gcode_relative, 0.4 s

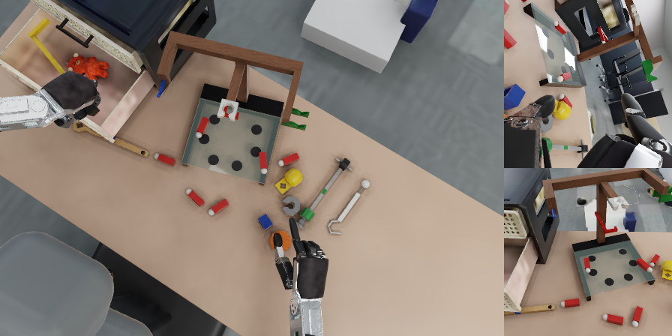R 340 -271 145, 76 62 -20, 40 -20 89, 69, tips 22 -3 163, 10 80 151, -2 34 79, -16 33 80, -26 24 71. L 407 195 194, 27 11 -96, 87 -45 19, 19, tips -23 27 160, -10 55 147, 2 34 81, 17 32 80, 27 23 72. Camera 226 -231 1097, 21 8 -97, 39 -92 1

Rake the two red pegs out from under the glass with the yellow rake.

T1 G91 G1 X0.0 Y0.0 Z0.0 A0.0 B0.0 C0.0 S73.1
T2 G91 G1 X44.2 Y25.3 Z-66.8 A-0.3 B4.3 C14.9 S0.0
